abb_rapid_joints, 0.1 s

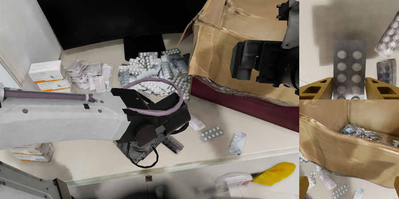R joints 23 51 64 -48 19 13, 269 -173 309, 84 2 -55, 1 -100 -1, 94. L joints -51 82 45 -46 -20 -102, 197 76 57, 34 13 -93, 75 -63 18, 35. Camera -57 -6 573, 62 12 -78, 14 -99 -5
T_ROB_R: MoveAbsJ [23.2,51.2,64.2,-48.2,18.6,12.9], vmax, fine, tool0;
T_ROB_R: g_MoveTo 93.9;
T_ROB_L: MoveAbsJ [-51.5,82.1,45.1,-46.5,-19.6,-101.6], vmax, fine, tool0;
T_ROB_L: g_MoveTo 34.5;

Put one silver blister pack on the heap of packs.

T_ROB_R: g_MoveTo 94.0;
T_ROB_L: MoveAbsJ [-51.1,82.3,45.1,-46.4,-19.0,-101.0], vmax, fine, tool0;
T_ROB_L: g_MoveTo 21.9;
